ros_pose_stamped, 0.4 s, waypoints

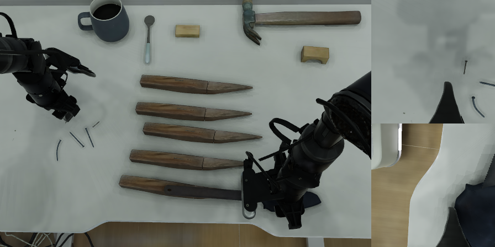R 191 -166 19, -3 0 -100, 99 11 -3, 46. L 386 306 56, 1 0 -100, -52 -86 -1, 49. Camera -5 0 842, 41 3 -91, 0 -100 -3
right_pose: {position: {x: 0.1914, y: -0.1662, z: 0.0193}, orientation: {x: -0.667, y: -0.745, z: 0.009, w: 0.010}}
right_gripper: {position: 0.0461}
left_pose: {position: {x: 0.3857, y: 0.3055, z: 0.0559}, orientation: {x: -0.963, y: 0.268, z: -0.005, w: 0.002}}
left_gripper: {position: 0.0490}

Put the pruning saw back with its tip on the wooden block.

right_pose: {position: {x: 0.1924, y: -0.1675, z: 0.0421}, orientation: {x: -0.668, y: -0.744, z: 0.010, w: 0.009}}
right_gripper: {position: 0.0011}
left_pose: {position: {x: 0.3855, y: 0.3056, z: 0.0559}, orientation: {x: -0.964, y: 0.266, z: -0.004, w: 0.003}}
left_gripper: {position: 0.0494}
